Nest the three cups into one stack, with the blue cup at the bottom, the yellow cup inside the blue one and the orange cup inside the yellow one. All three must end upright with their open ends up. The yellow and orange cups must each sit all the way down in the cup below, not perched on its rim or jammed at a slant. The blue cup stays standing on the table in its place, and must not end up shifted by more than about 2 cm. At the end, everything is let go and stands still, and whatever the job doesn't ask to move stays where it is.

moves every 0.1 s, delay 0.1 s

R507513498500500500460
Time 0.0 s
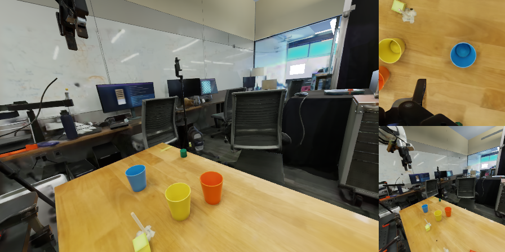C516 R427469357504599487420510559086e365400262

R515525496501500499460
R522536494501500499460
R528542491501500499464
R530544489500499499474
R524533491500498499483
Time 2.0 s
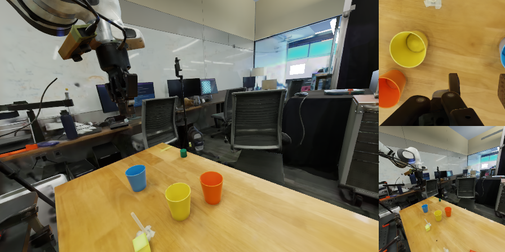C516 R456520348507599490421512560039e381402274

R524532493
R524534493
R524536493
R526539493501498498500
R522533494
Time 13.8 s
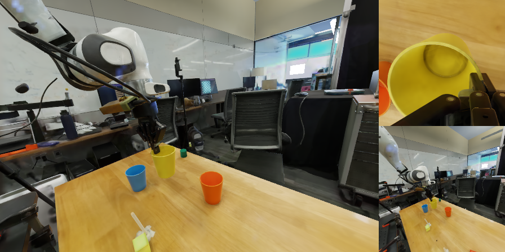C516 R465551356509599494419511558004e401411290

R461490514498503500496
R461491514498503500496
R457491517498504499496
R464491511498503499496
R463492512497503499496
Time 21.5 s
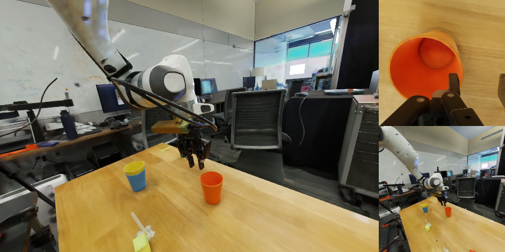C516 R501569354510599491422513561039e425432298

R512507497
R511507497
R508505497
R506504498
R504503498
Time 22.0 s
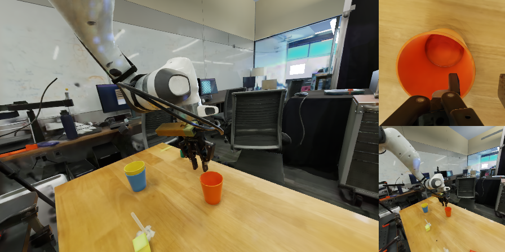C516 R503571354510599491422513561039e427434298

R503502498
R503502498
R503501498
R503501498
R502501499
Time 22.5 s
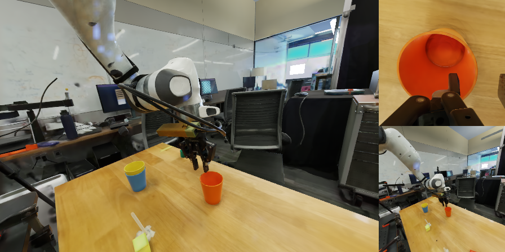C516 R504571353509599492421512560039e427435298

hold
hold
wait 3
R500507501
R501513501501500498500
R501519502
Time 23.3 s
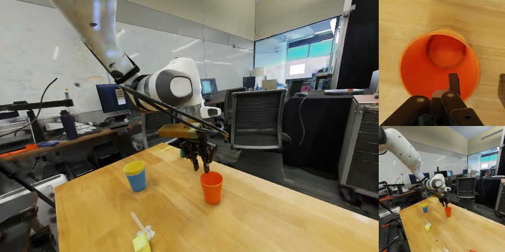C516 R504573353509599493420511560039e428436298

R502522502
R502519501500500498493
R502515502500500498493
R502509502499500498481
R502505502499500498487
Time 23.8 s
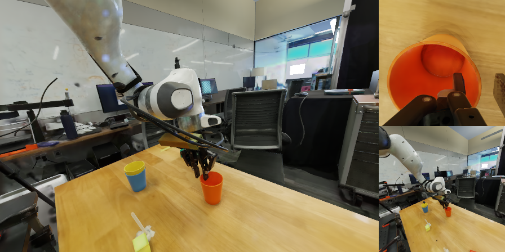C516 R504579353508599493420511559024e429439299

R502501501499500498477
R501500500499500499487
R501499500499500499481
R501499500499500499490
R498492498499500499493
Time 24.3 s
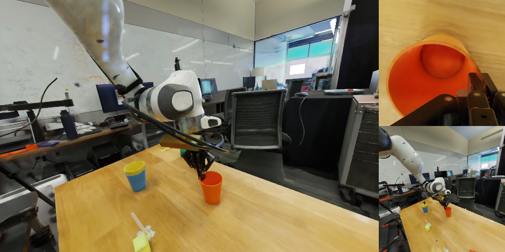C516 R504579353509599493420511559004e429439299

R495485497498500500495
R494468496
R494450496
R493430497
R490418498
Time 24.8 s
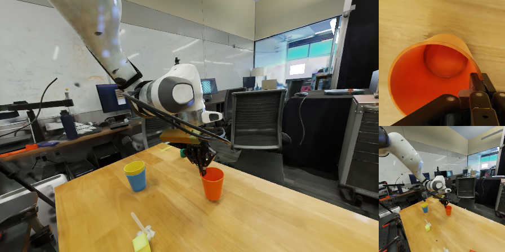C516 R506571354509599492421512559004e426435298

R472421502
R456428505500500501496
R443450507
R438468506
R437480505
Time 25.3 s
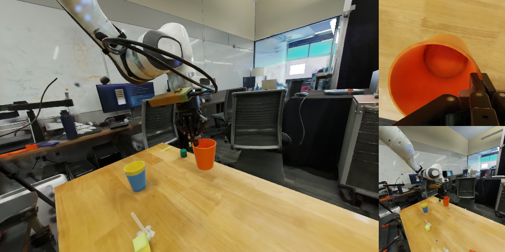C516 R497547359509599494419511558004e417423294

R452489500499503499496
R455492500499503499496
R455492501500503499496
R451493505500503498496
R460493503500503498496
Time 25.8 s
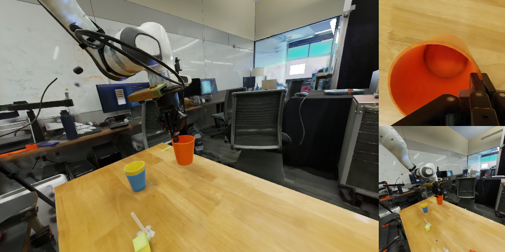C516 R481546363507599492419510558004e409417293

R458492504500503497496
R457492505500503497496
R452493506501503497496
R461493503501502497496
R460493503500502497496
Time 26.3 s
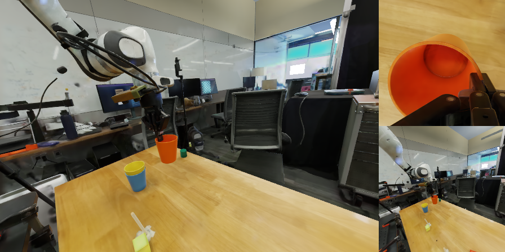C516 R465545368507599492419510558004e403414294

R459493503500502497496
R454493505500502497496
R463493503500502497496
R462494503500502496496
R461495503501503496496
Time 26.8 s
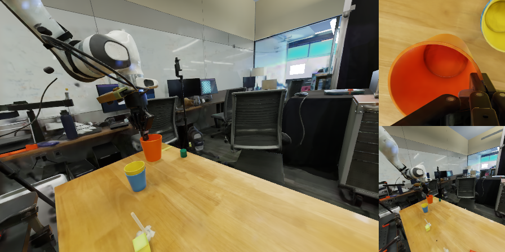C516 R453545372507599492419510558004e399412294

R459496504501502496496
R464496502500502496496
R470499500500502496496
R477501499500502496496
R481503497500502496496
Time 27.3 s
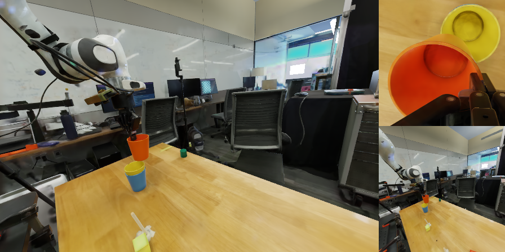C516 R440546376507599492419510558004e395411294

R484503497501502497496
R486503498501502497496
R487503498501502497496
R488502498501502497496
R488503499500502496496
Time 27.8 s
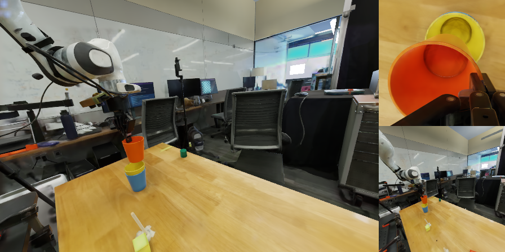C516 R436548377507599492420510559004e394411295

R489503499500501496496
R490503499500501497496
R493502498501501497496
R496502497501502497496
R497501497501502497496
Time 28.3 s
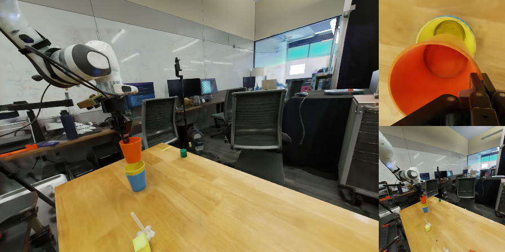C516 R433548377507599492419510558004e394411295

R497501497501502497496
R497501497501502497496
R497500497
R498499497
R499497498
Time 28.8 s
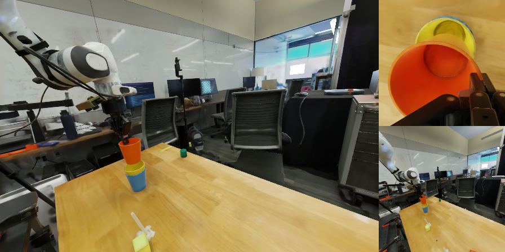C516 R432550377509599493421512560004e393411295

R500496498
R501496498
R501497498
R501498499
hold
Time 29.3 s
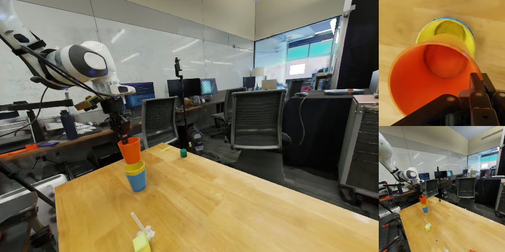C516 R432548377510599493421512560004e393410295

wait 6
R500508500
R501515501
R501525501501499500496
R502534503
R503540504
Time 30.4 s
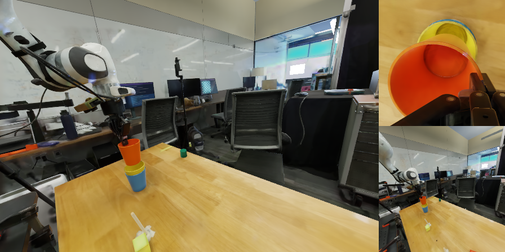C516 R432553376510599493420512559004e395412297

R504541505
R504538505
R504534506
R505527508
R505522509
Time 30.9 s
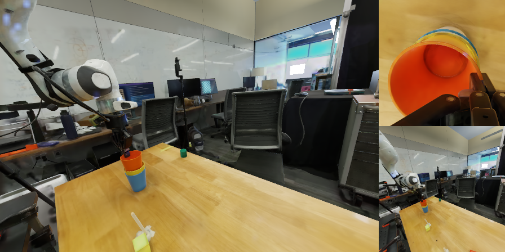C516 R432565375509599494420511559004e399416301

R505517509
R504514507
R504511506500501498540
R503509505500501498540
R503498505499501499540
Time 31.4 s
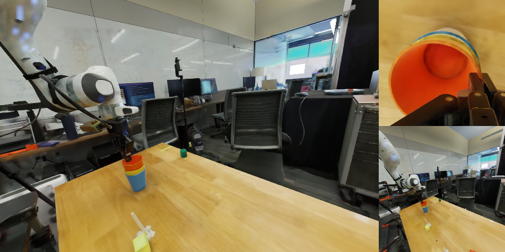C516 R432567376509599494420511559019e400418303

R503488505499501500540
R504469505499501500540
R502452503498501500540
R501443501498500500540
R500440499499499500537
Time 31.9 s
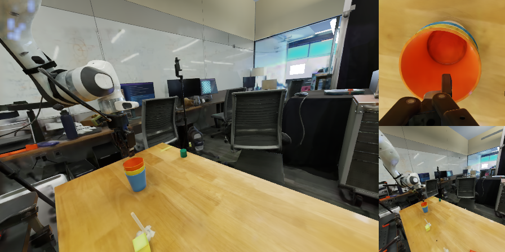C516 R433556378511599493421513561064e397415300

R499458497499499501528
R498476495499499502519
R496492494498499502510
R496501494498499503500
R496503495498499503500
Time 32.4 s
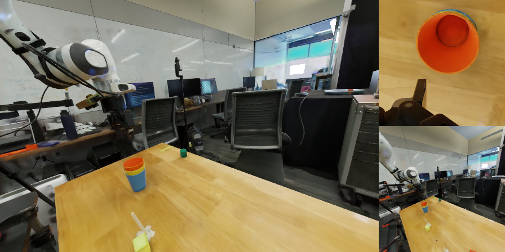C516 R434547378512599493422513561087e393410294

R497502496499499503500
R498501498
hold
hold
hold
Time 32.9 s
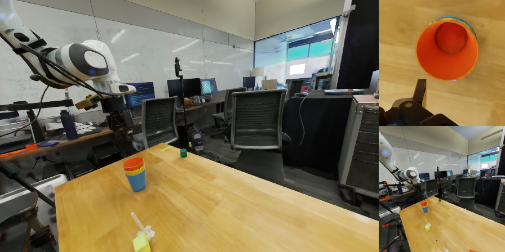C516 R433548377509599493421512560087e393410294

hold
hold
hold
hold
hold
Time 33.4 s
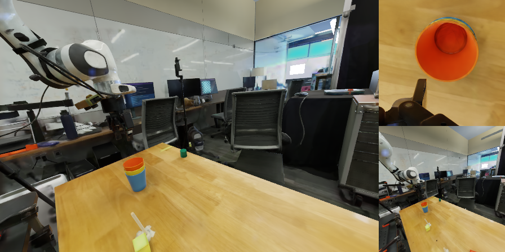C516 R433548377509599493421512560087e393410294

hold
hold
hold
hold
hold
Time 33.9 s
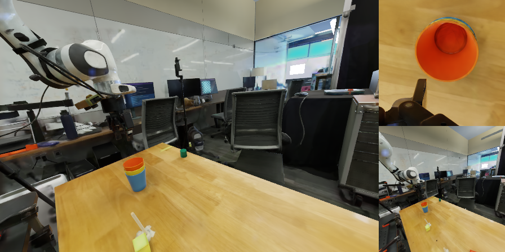C516 R433548377509599493421512560087e393410294

hold
hold
hold
hold
hold
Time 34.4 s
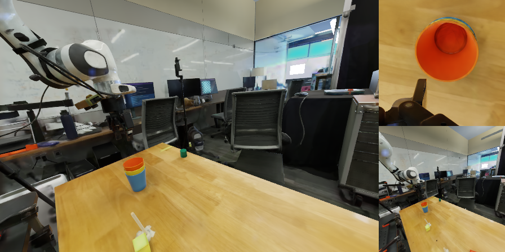C516 R433548377509599493421512560087e393410294

done
